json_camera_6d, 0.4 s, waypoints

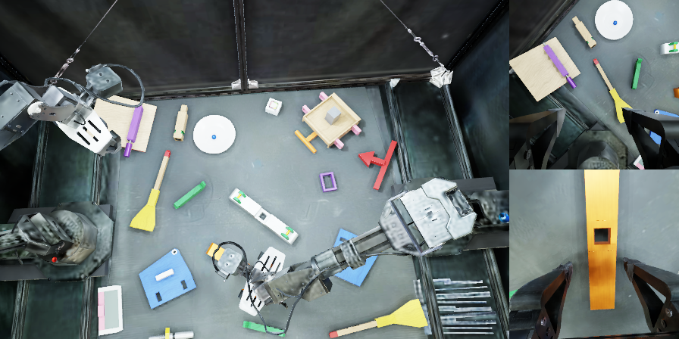R 4 274 921, -20 18 96, 48 -84 26, 62. L -316 -71 770, 16 14 98, 74 64 -22, 68. Camera 981, -1 -32 -95
{"right": {"position": [0.004, 0.274, 0.921], "rotation": [-0.853, -0.517, -0.079, 0.482, -0.836, 0.261], "gripper": 0.062}, "left": {"position": [-0.316, -0.071, 0.770], "rotation": [0.655, -0.755, 0.001, 0.738, 0.639, -0.216], "gripper": 0.068}}

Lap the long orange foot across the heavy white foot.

{"right": {"position": [0.004, 0.271, 0.932], "rotation": [-0.848, -0.526, -0.059, 0.498, -0.831, 0.248], "gripper": 0.062}, "left": {"position": [-0.316, -0.071, 0.771], "rotation": [0.655, -0.756, 0.006, 0.739, 0.638, -0.216], "gripper": 0.068}}
